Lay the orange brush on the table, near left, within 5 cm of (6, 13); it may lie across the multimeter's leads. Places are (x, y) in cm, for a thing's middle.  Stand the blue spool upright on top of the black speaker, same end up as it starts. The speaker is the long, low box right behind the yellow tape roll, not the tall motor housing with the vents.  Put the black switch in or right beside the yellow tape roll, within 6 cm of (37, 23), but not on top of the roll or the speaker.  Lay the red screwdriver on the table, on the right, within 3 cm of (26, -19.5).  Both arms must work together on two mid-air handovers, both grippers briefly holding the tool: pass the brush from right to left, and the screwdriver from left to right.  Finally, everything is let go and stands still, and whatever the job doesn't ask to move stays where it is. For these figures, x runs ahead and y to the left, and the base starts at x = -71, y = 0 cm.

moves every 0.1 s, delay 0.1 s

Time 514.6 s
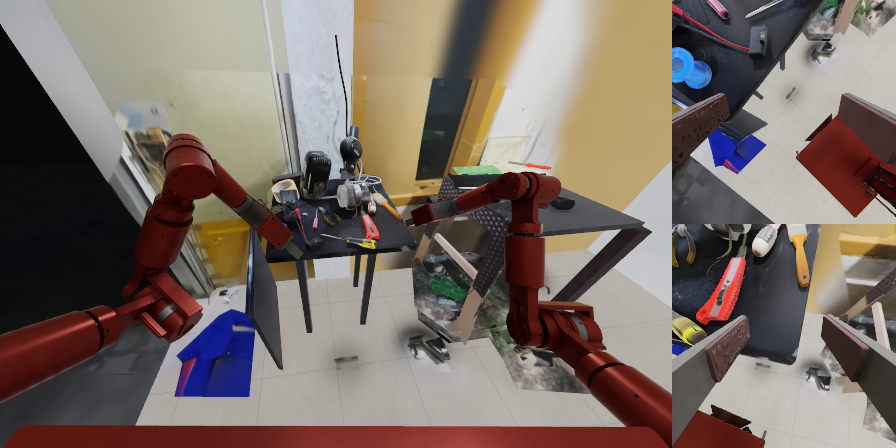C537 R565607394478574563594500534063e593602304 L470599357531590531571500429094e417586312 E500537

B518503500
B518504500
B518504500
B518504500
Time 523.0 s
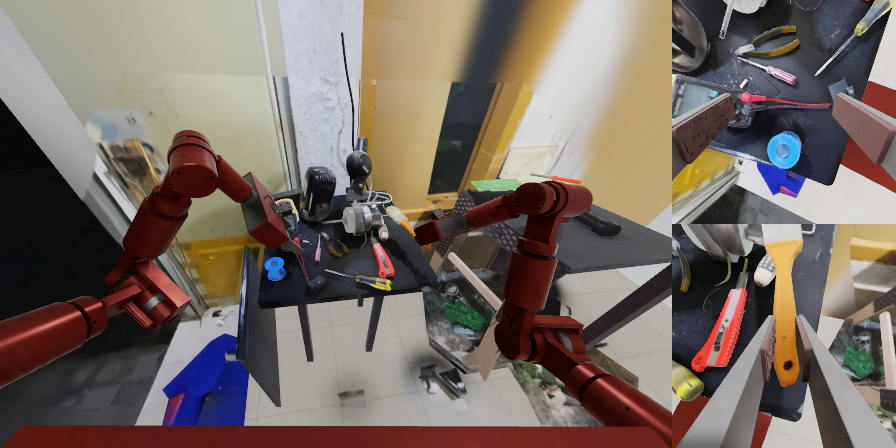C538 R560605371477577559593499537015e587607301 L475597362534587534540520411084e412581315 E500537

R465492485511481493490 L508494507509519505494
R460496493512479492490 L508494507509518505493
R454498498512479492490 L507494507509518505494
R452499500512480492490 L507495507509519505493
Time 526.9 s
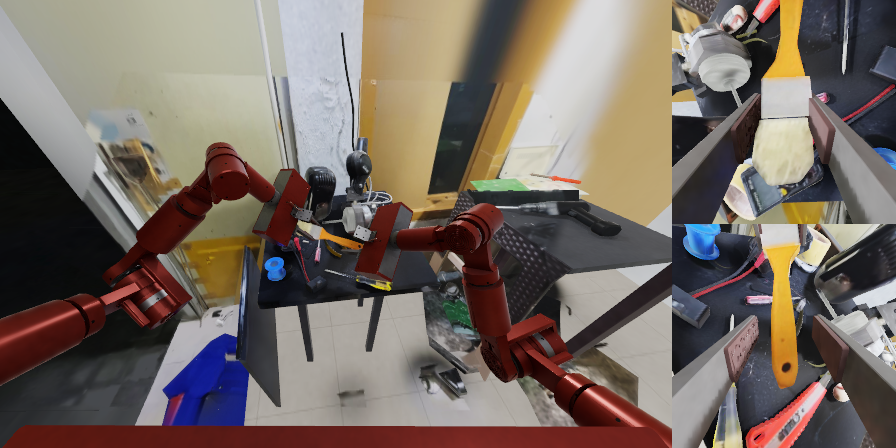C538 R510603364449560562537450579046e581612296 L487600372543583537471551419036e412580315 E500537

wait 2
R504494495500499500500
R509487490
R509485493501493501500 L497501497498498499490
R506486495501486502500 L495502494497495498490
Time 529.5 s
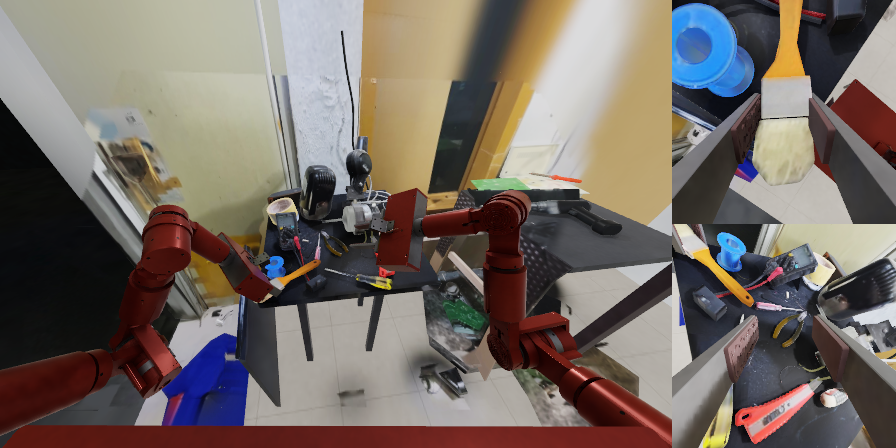C538 R512591357438558553523450583046e582606295 L460621339531591527566500425036e406606297 E500537

hold
L499502500
L499504500
L499504499
L499505499
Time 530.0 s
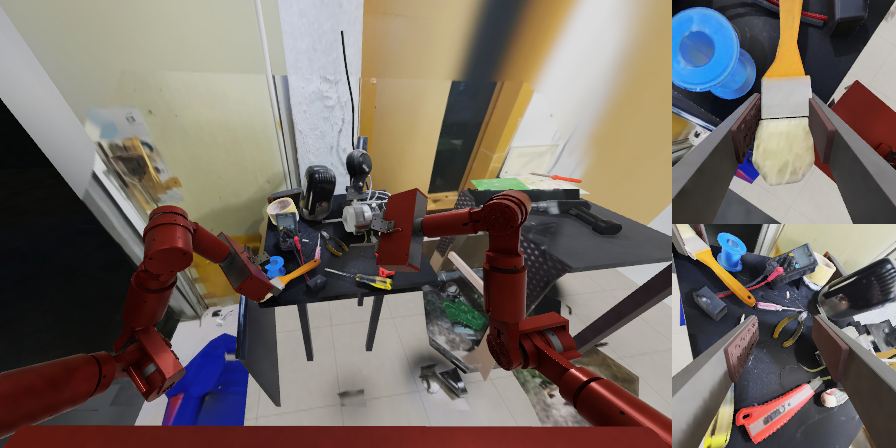C538 R512591357438558552523450583046e582606295 L460621339532591528566500425036e409608296 E500537

L500504499
L500504499e504504496
L500505499e497503498
L500505500
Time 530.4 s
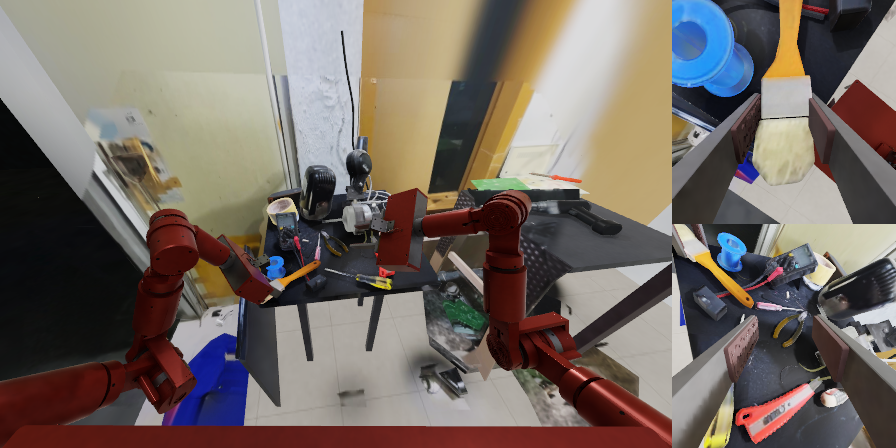C538 R512591357438558552523450583046e582606295 L460622339532591528566500425036e414610293 E500537

L500504500
L500504500e493501500
L500505500e490501501
L500500500
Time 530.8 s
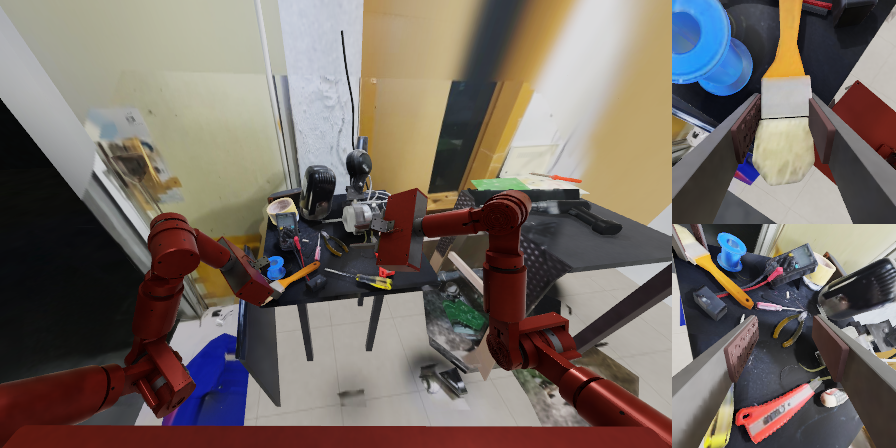C538 R512591357438558552523450583046e582606295 L460624339532590528566500425036e414612292 E500537

L500500500
hold
hold
L500501500500500500514
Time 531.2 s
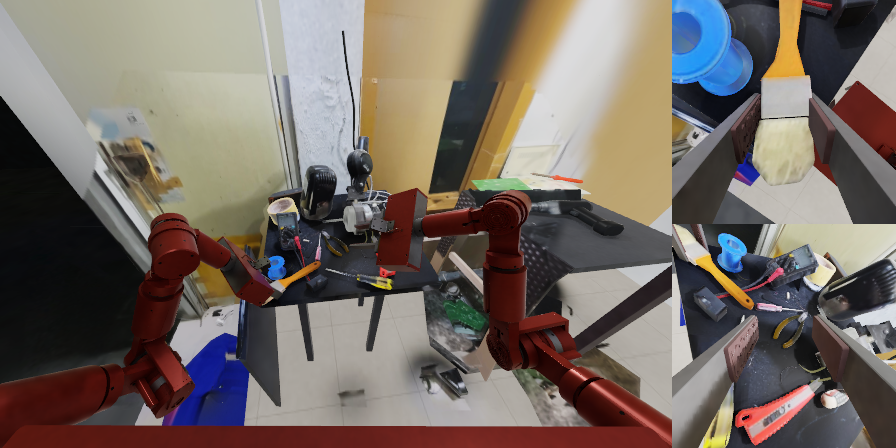C538 R512591357438558552523450583046e582606295 L460623339532590528566500425036e414612292 E500537

L500501500500500500513
L499501500500500500508
hold
Le496500501
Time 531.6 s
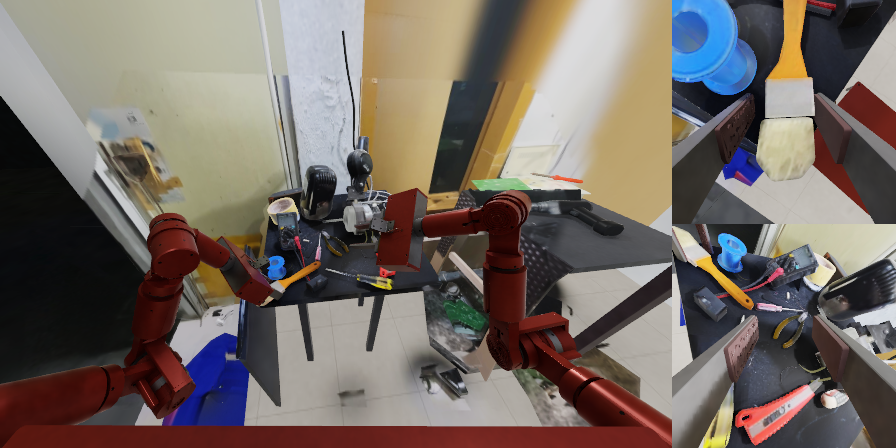C538 R512591357438558552523450583046e582606295 L459623340532590529566500425049e414612291 E500537

Le495499502
Le494499502
Le494499502
Le494499502
Le494499502
L499492499
L498483498
L500472499500498500500
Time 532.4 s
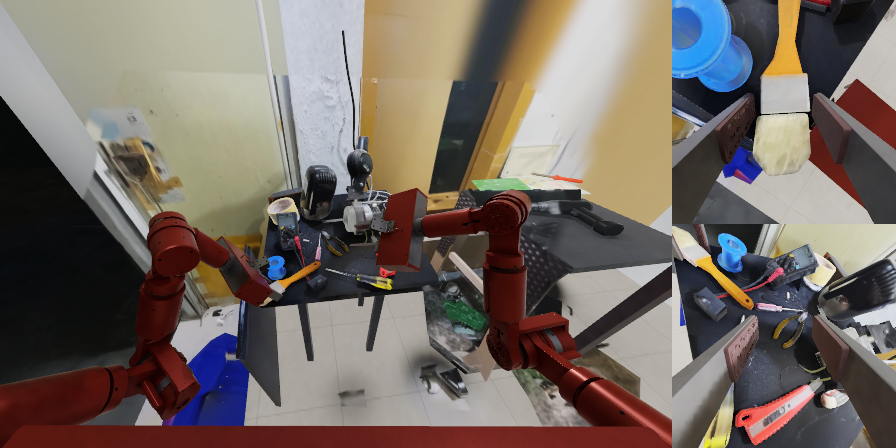C538 R512591357438558552523450583046e582606295 L459622338532591527565500424048e418611292 E500537

L503464501500496500500
L513476515501487500500
L524491527502478499500e504486510
L528498531502477499493e501487510
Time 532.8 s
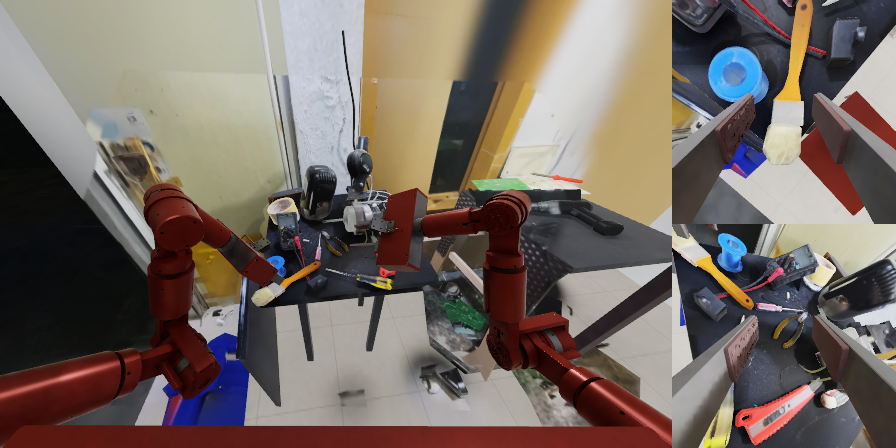C538 R512591357438558552523450583046e582606295 L463611343528590533577500436048e428602296 E500537

L527499534502477500493
L528499533502476500494
L530499533502476500500
L529500532502476500495e502463521
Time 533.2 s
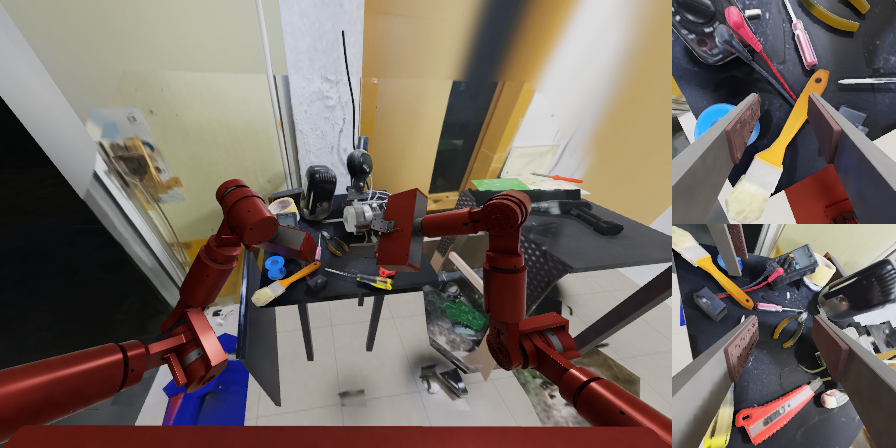C538 R512591357438558552523450583046e582606295 L475611357514590542595500469040e433595299 E500537

L527499531502477500500
L520508524501484501494
L514516517501490501495e503479507
L507518508501495500500
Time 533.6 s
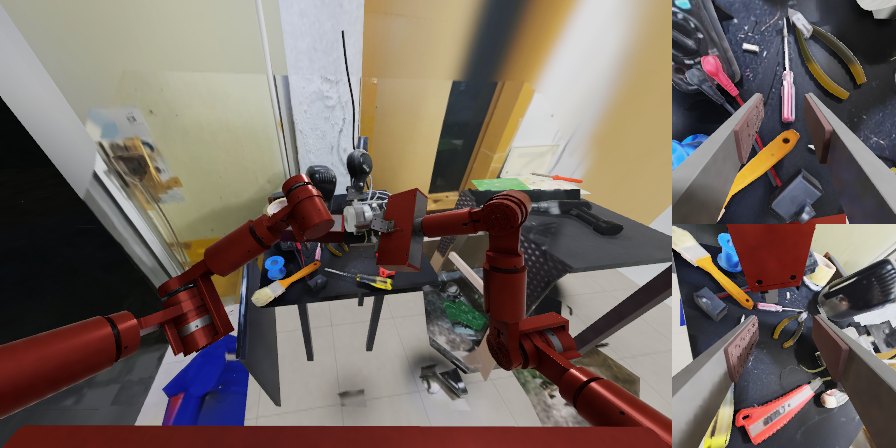C538 R512591357438558552523450583046e582606295 L486614369500589546600500498033e435580306 E500537

L502517501
L500510500
L500502500
L500500500
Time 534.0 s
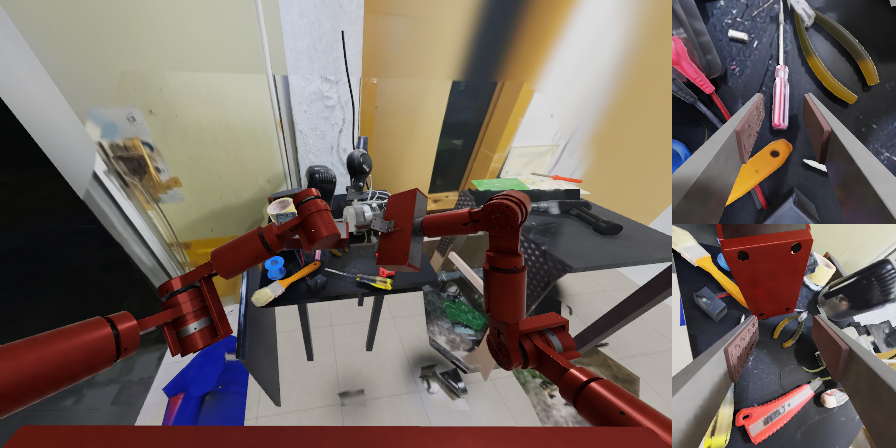C538 R512591357438558552523450583046e582606295 L487619370500589547600500500032e434581306 E500537

hold
L499505500
L498510500
L498511500500501500500
L499510500
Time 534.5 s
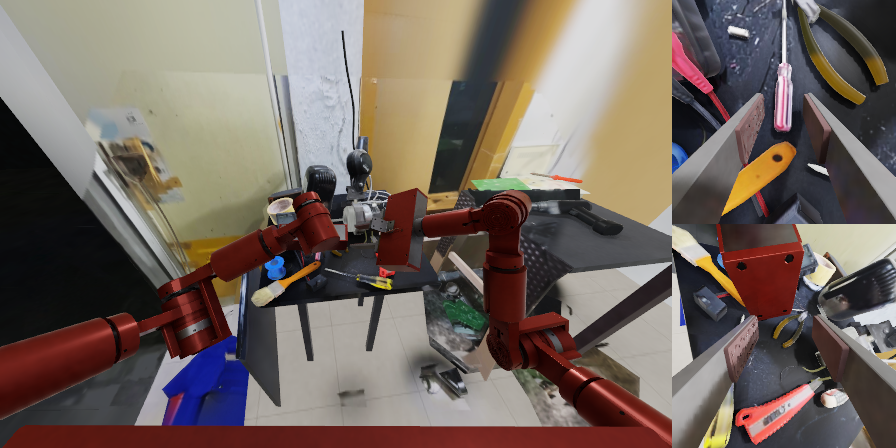C538 R512591357438558552523450583046e582606295 L486621370499588547600500501032e433582306 E500537

L499506500500501500468
L500502500500501500468
L500500500500500500485
L500500500500500500487
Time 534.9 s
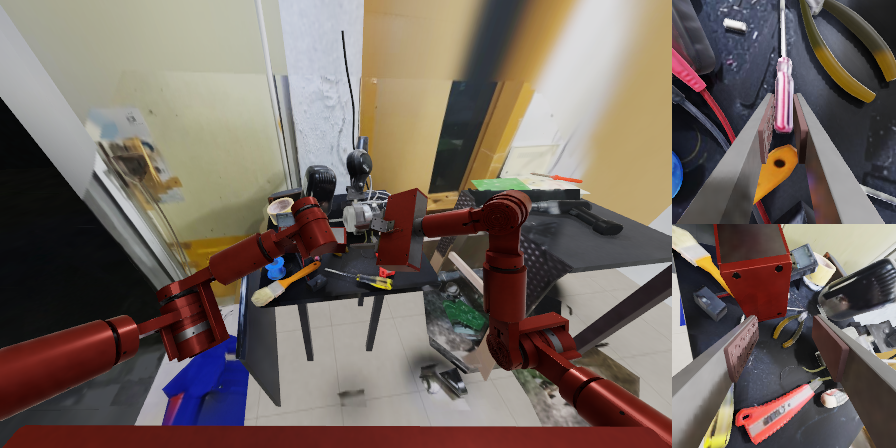C538 R512591357438558552523450583046e582606295 L486623370500588547600500500014e432583306 E500537

L500501500500500500487
L500501500500500500487
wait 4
L500491499
L500482498
L501469495
L503458491
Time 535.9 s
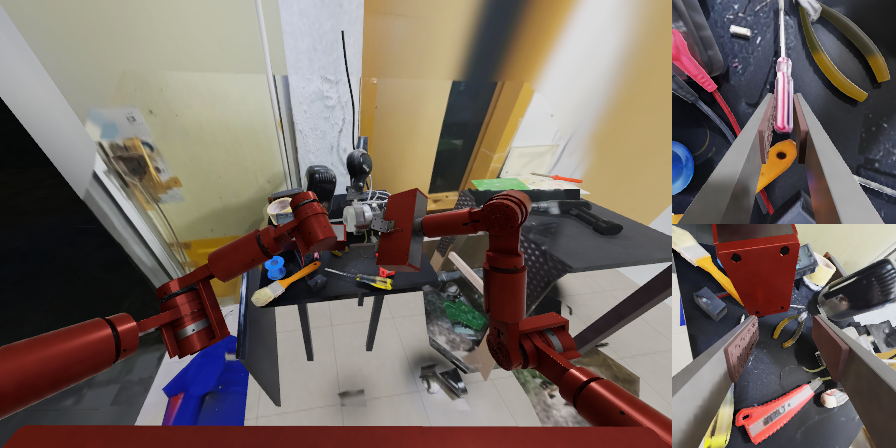C538 R512591357438558552523450583046e582606295 L486617369500589546600501500014e433580306 E500537

L507463491502506501490
L510471491503511503490
L508484495504517504490
L505493499505522505490
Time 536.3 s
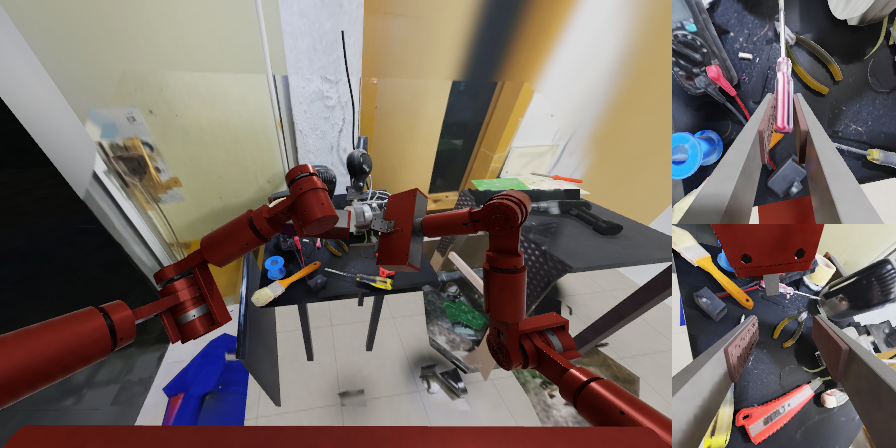C538 R512591357438558552523450583046e582606295 L489604365504587549599503487014e434574308 E500537

L503496500505522506490
L503497500506522506490
L504497500506523506490
L504497500505523506490
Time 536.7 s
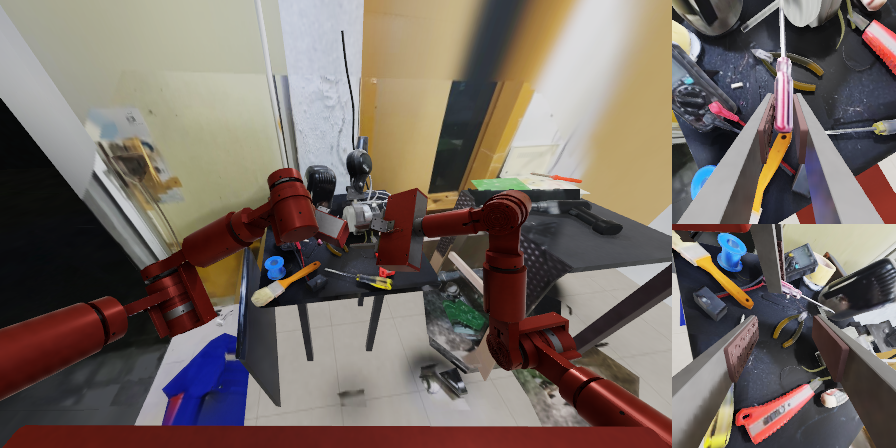C538 R512591357438558552523450583046e582606295 L491601365514583554588515454014e427575310 E500537

L504497500505522505490e490510500
L504497500505522505490e492512498
L505498499505523506490
L505498499505523506490
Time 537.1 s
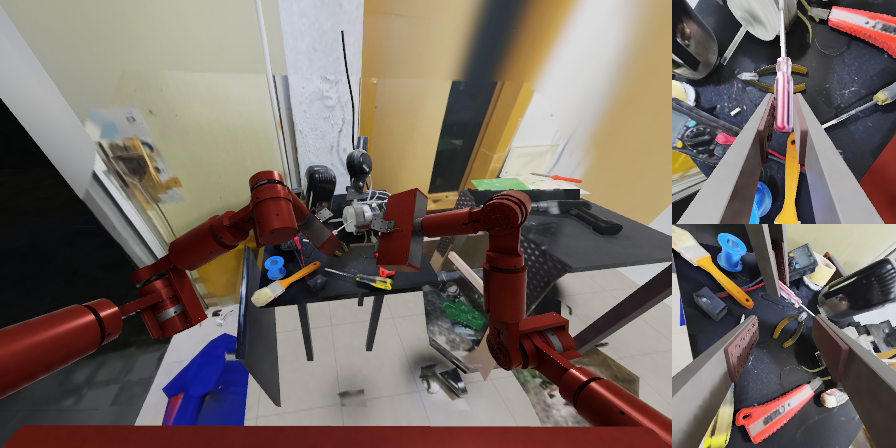C538 R512591357438558552523450583046e582606295 L494600364525581553564527428014e421577311 E500537

L505498500505523505490
L505497500505523505490e493505499
L505497500506522506490e497506499
L506497499505522506490
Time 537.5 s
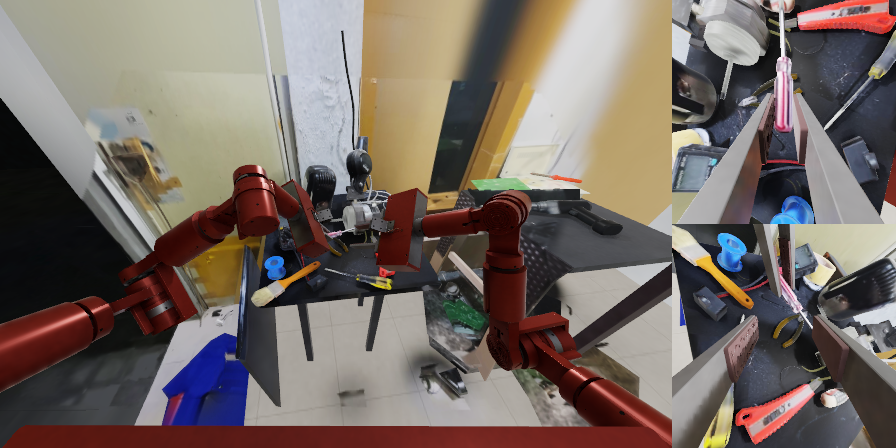C538 R512591357438558552523450583046e582606295 L496598365537579549531539413014e416577312 E500537

L506497499505523505490
L505496500505522505490
L504498499505520505490e500498500
L504497499505519505490e503500500
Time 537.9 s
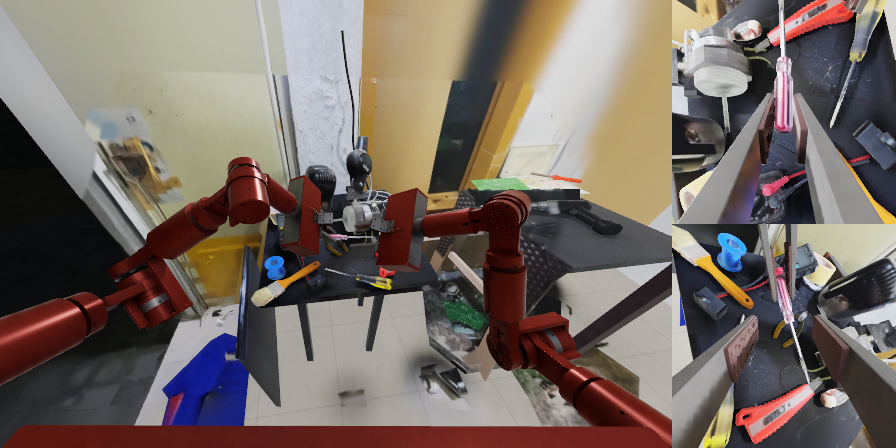C538 R512591357438558552523450583046e582606295 L498597364546579540492548413014e413575313 E500537

L504498499503514503490
L503498500501509502490
L501499501501505502490
hold
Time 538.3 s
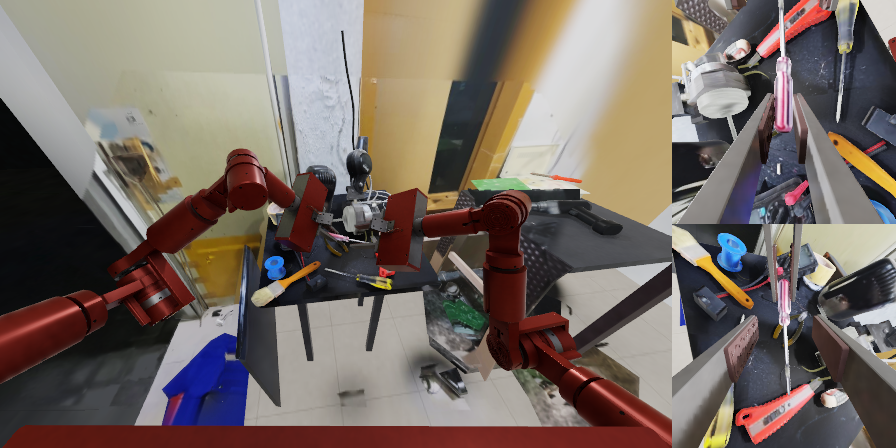C538 R512591357438558552523450583046e582606295 L499597364548581534477549416014e413574313 E500537

hold
Le503504499
Le503504499
hold
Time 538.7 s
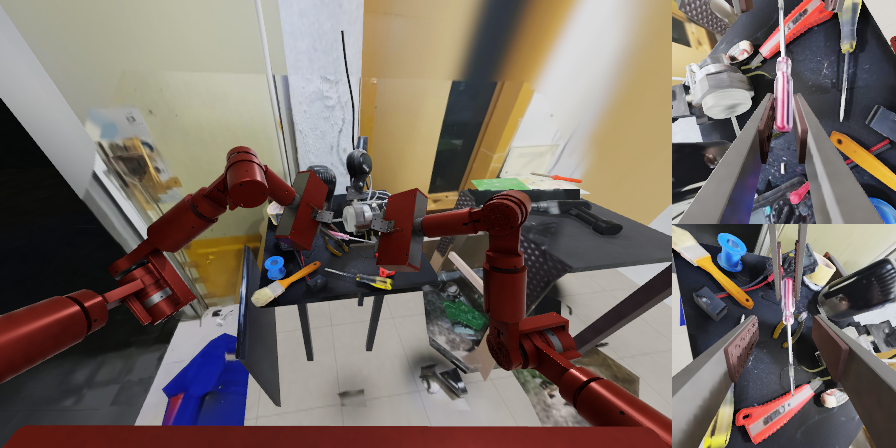C538 R512591357438558552523450583046e582606295 L500596364549580535477550417014e413574313 E500537

hold
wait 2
R495504504
R490508509
R488510511500499500493
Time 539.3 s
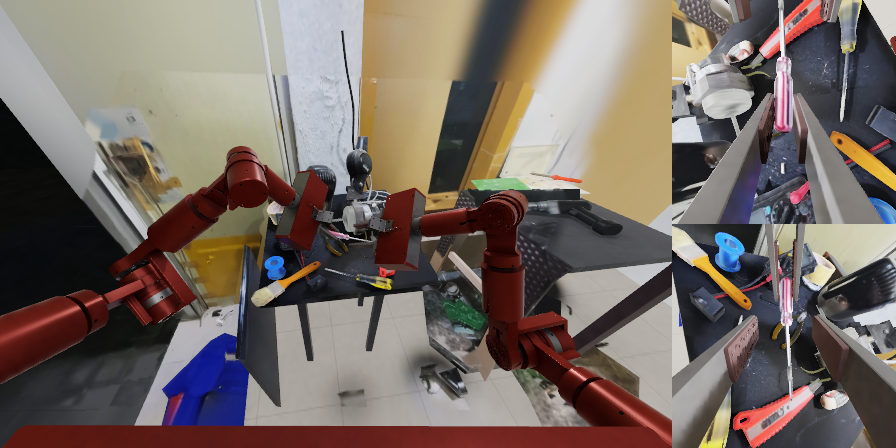C538 R511592358438558553524450583046e581606295 L500596364549580535477550417014e414574313 E500537

R487511512500499500493
R489509511500500500494
R490508509500500500495
R495505505500499500462
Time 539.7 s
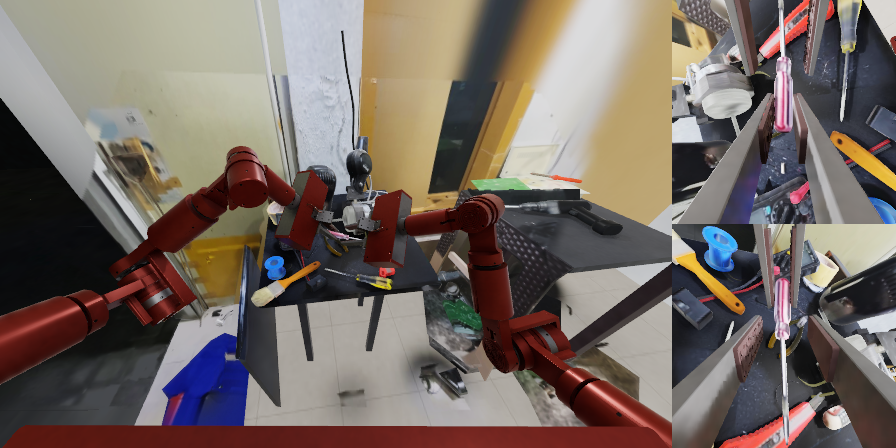C538 R506596363437558552523450583038e579606294 L500596364549580535477550417014e414574313 E500537

R499501501500499500463
R500500500500500500480
R500500500500500500487
R500500500500500500487
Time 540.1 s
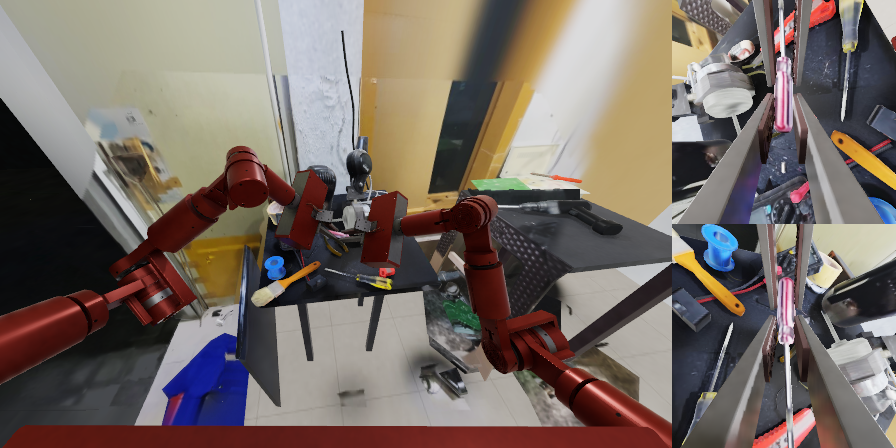C538 R505597364437558551522450584014e579607294 L499596365549580535477550417014e414574313 E500537

R500500500500500500487
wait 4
L500500500500501500527
L500500500500501500527
L500501500500499500516
hold
hold
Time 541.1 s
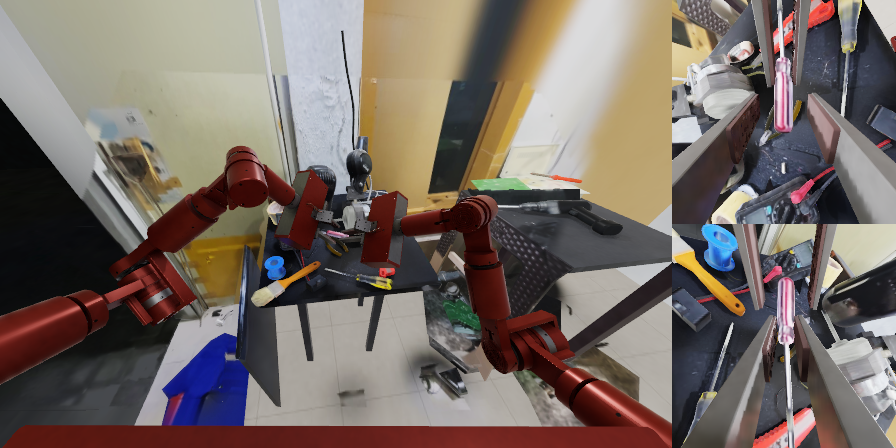C538 R505597364437558551522450584014e579606294 L500596364549580535477551417040e413574313 E500537

hold
L496493496
L491486492
R505501501499503501490 L489489489496495500500
R509502503498506502490 L488493487493489500500
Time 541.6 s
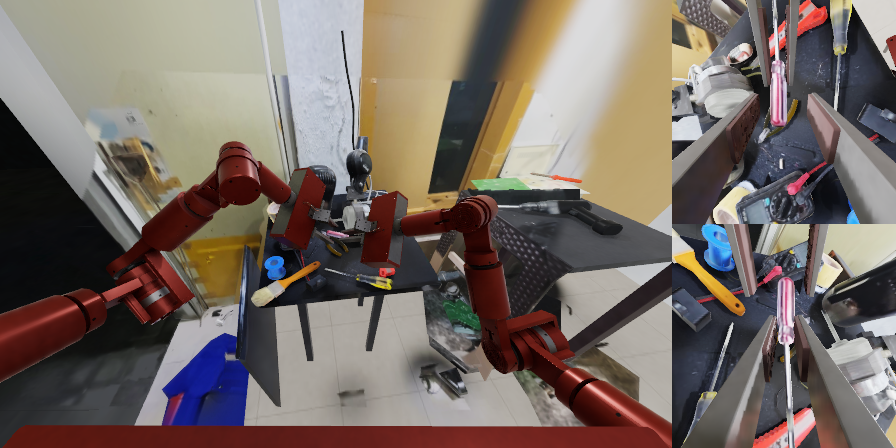C538 R505597364437558552523450584014e579607294 L497594361548581534478549416040e413573313 E500537

R518503506495510504490 L490500487491484501500
R526504508493514505490 L492506488489480501500
R532504510491517506490 L494508488488479501500
R536505511490519507490 L494510487487479502500
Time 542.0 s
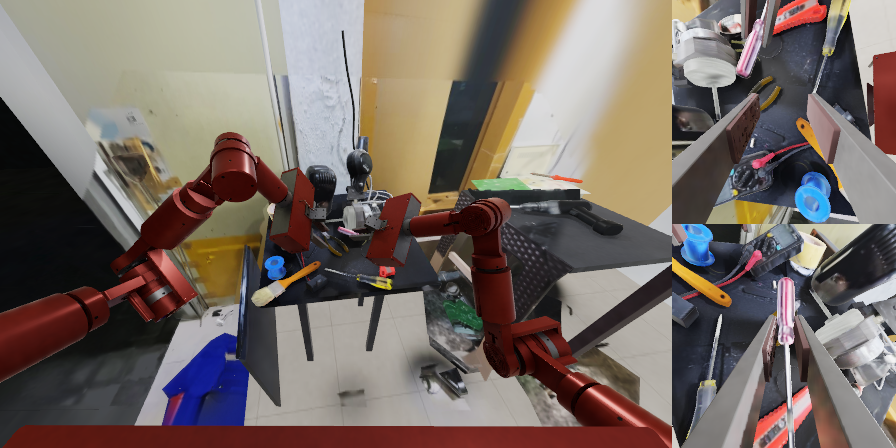C538 R514598367443559557541460582014e580608293 L493594356539586533502535406040e416572313 E500537

R538505512490520508490 L495510487488479502500
R538506512490521508490 L495510487488479501500
R537506512490521507490 L495511487488479501500
R536506512489521507490 L495511488488479501500
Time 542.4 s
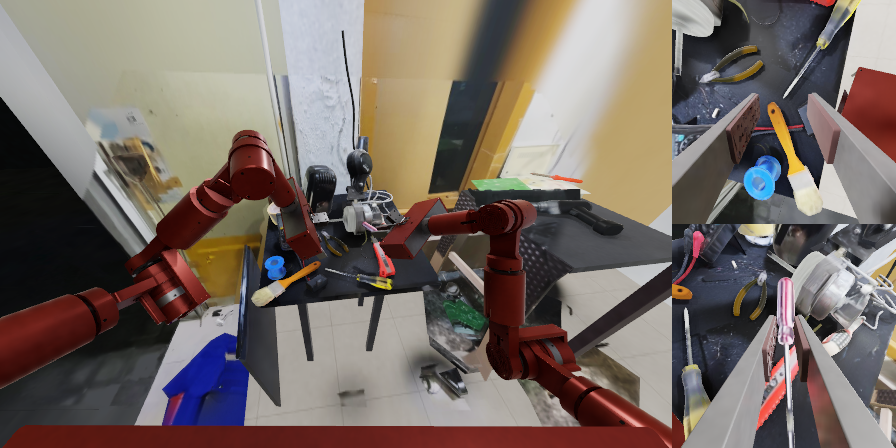C538 R530600372455562564569479570014e581609292 L490598350527593526533517407040e423571312 E500537

R533507514489521508490 L496511489487479501500
R529507516490520508490e503494507 L496512491487479501500e506493500
R528511525492519505490e504492508 L496521491492487501500e495504501
R528515534494519502490 L495530491497495501500
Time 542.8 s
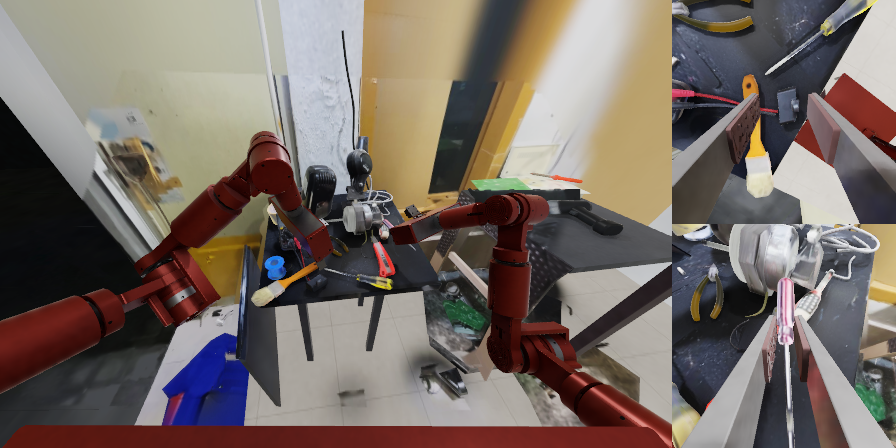C538 R544604379468568565589497546014e582607294 L488604346519597515559501420040e427571311 E500537

R521518541495517500490 L498526494
R512520545496515499490 L499519499
R507518535498513499490 L500510500
R504516524498510499490 L500502500
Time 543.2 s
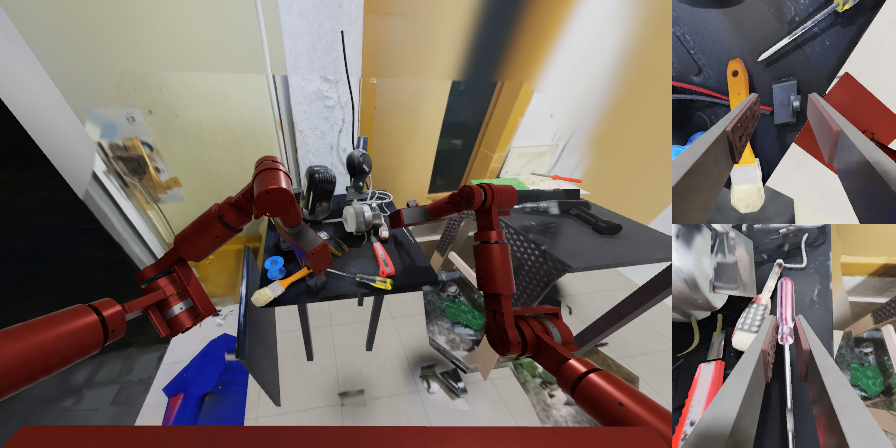C538 R553612397485573566598500522014e581601298 L487613344518597514562500422040e425576310 E500537

R502515514499505500490 Le494495503
R501513508 Le494495503
R501515504
R500516501
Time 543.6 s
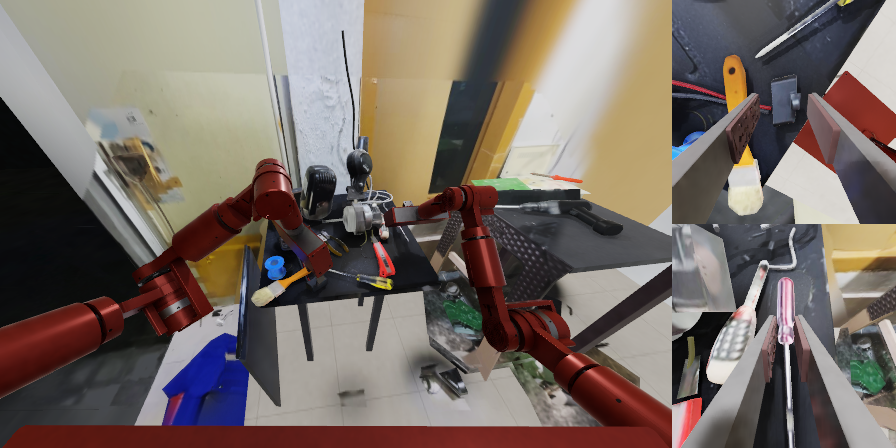C538 R554617403490574567599500515014e579600299 L487613344518597514562500422040e423576311 E500537

R500515500
R500514500
R500508500500500500519
R500502500500500500519
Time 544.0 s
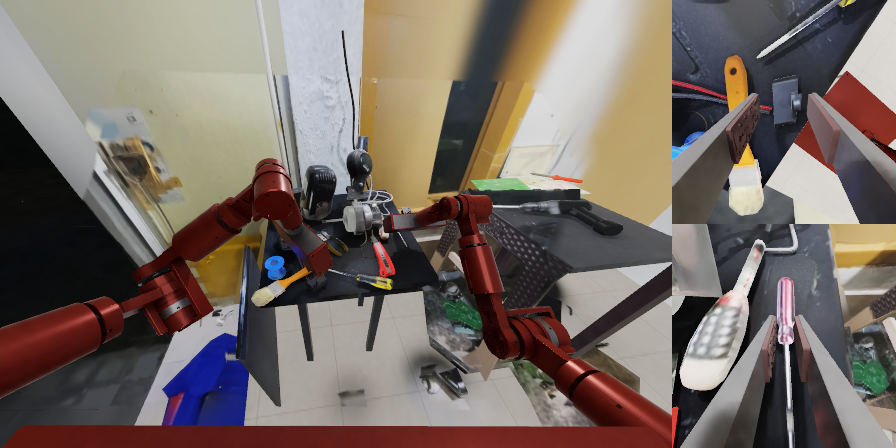C538 R553623403489573567599500515018e579602297 L487613344518597514562500422040e423576311 E500537

R500501500499500500510
hold
hold
hold
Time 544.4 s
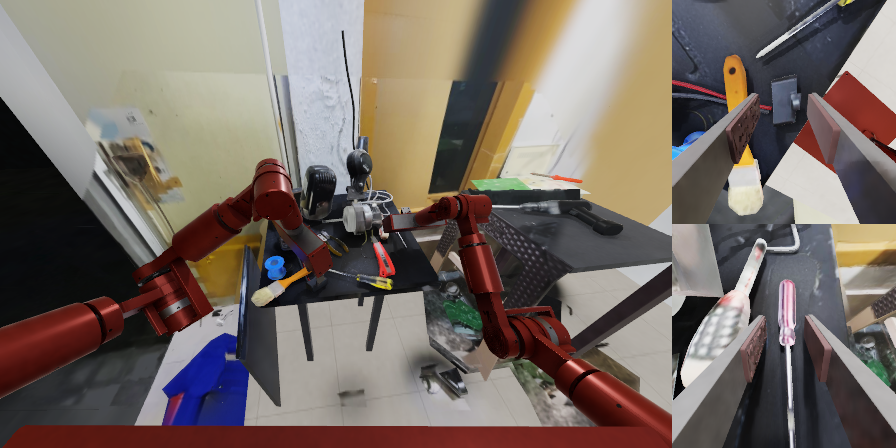C538 R553623403489574567599501515032e579602298 L487613344518597514562500422040e423576311 E500537

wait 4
R500492498
R501485496
R502477488
R502468482
R504467470
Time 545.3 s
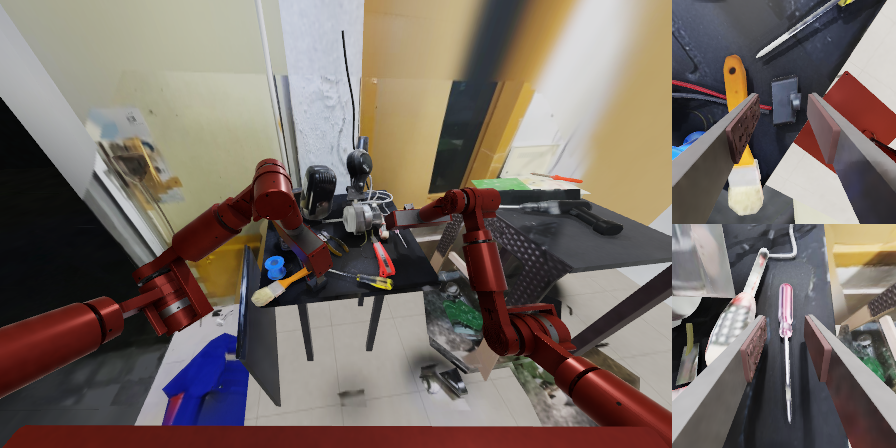C538 R554616399490575566599500516032e579601298 L487613344518597514562500422040e423576311 E500537

R506469459
R507472457
R507474457
R506479465
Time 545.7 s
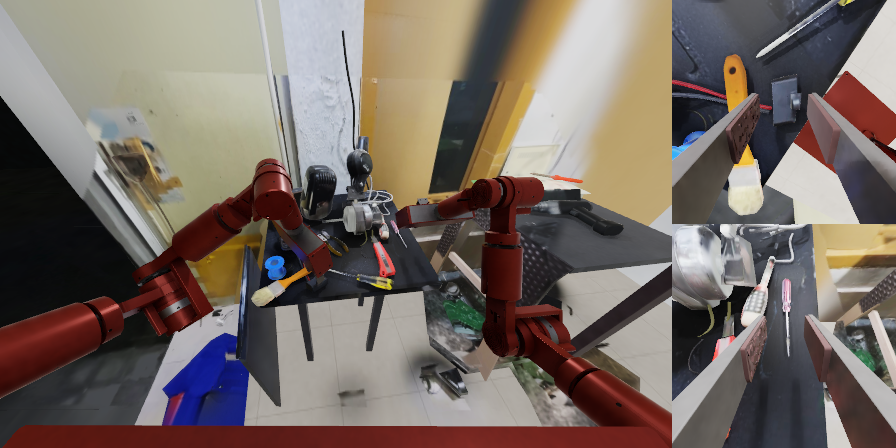C538 R557602382489574566599500516032e579601298 L487613344518597514562500422040e423576311 E500537

R505483472
R503488481
R502493490
R501497496
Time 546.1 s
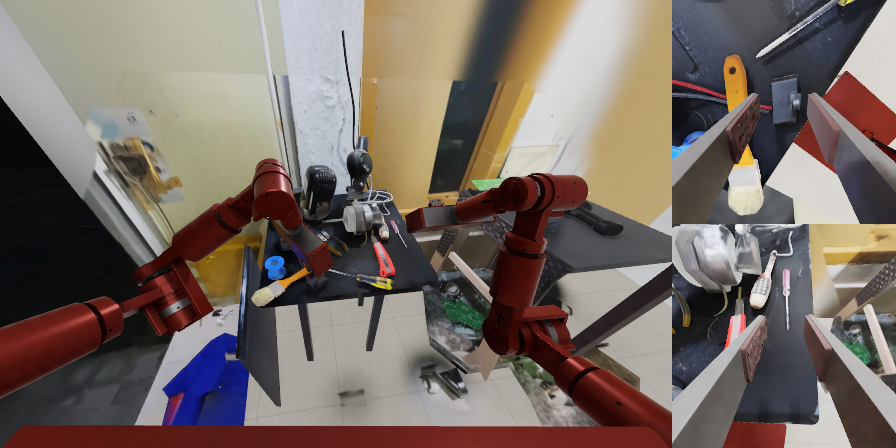C538 R558596371489575566599500516032e579601298 L487613344518597514562500422040e423576311 E500537

hold
hold
hold
L501506500
L501512500
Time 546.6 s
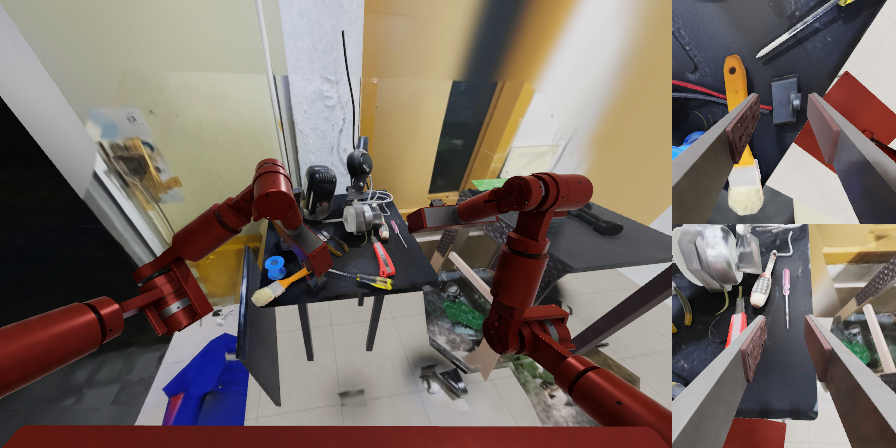C538 R558596370489574566599500516032e579600299 L488614344518597514562500422040e423577311 E500537

L501514500500499500500
L502515500
L502513500
L501511499500499500500
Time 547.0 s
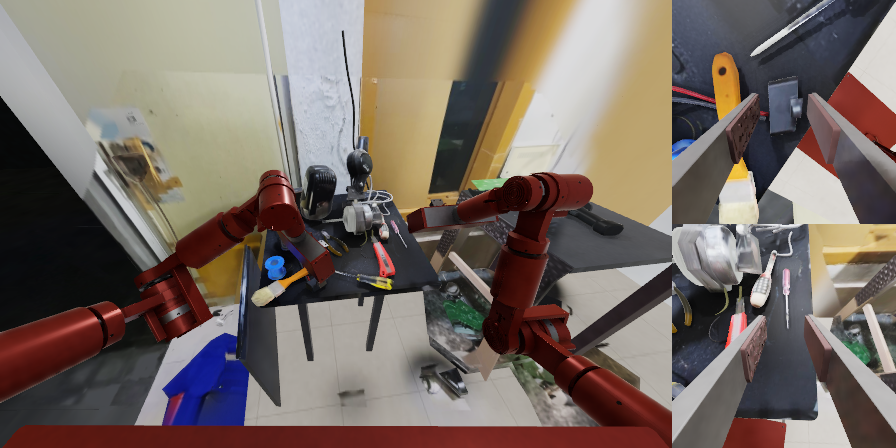C538 R558596370489574566599500516032e579600299 L488619344518597514563500422040e423579310 E500537

L500506499500499500460
L500502500500500500460
L500501500500500500476
L500501500500500500476
